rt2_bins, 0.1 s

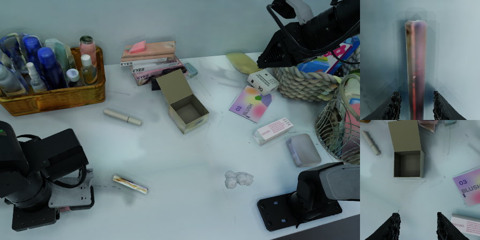R 241 -315 251, 35 38 -86, 36 -90 -25, 36. L 102 149 13, -1 1 -100, -100 -2 1, 33. Camera -86 -8 574, 53 -24 -81, -23 -96 13

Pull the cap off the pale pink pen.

0 126 137 124 133 129 136 159 128 128 128 129 128 128 179
